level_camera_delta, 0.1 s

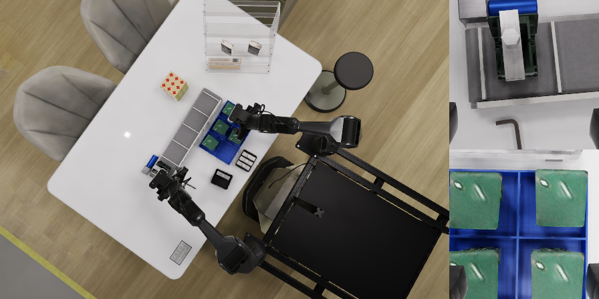R 69 1034 174, -35 92 20, 49 0 87, 70. L -224 1036 -64, -36 89 29, 65 1 76, 79. Camera 1187, 0 100 5, 100 0 0

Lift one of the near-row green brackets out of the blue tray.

R498521475498500495501 L523500493502511499501
